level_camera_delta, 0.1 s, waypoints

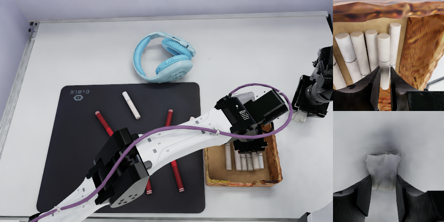R 379 717 351, 16 92 36, 93 -2 -38, 37. L 213 701 226, 38 91 19, 92 -39 0, 14. Camera 737, -4 89 45, 100 4 0

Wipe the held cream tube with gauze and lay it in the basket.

R502504494498502499463 L502499501500501500486
